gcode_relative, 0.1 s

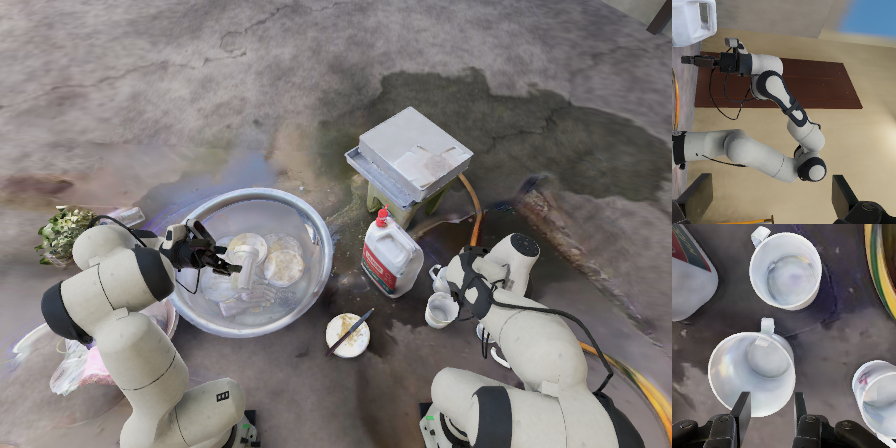R 321 -389 179, 4 11 -99, -10 -99 -12, 36. L 391 272 347, -29 -91 28, 13 26 96, 88. Camera -110 9 1282, 55 -2 -84, -4 -100 0

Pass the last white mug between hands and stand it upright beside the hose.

T1 G91 G1 X0.3 Y0.0 Z0.5 A-0.1 B-0.2 C-0.3 S36.1
T2 G91 G1 X0.0 Y0.0 Z0.0 A0.0 B0.0 C0.0 S87.8
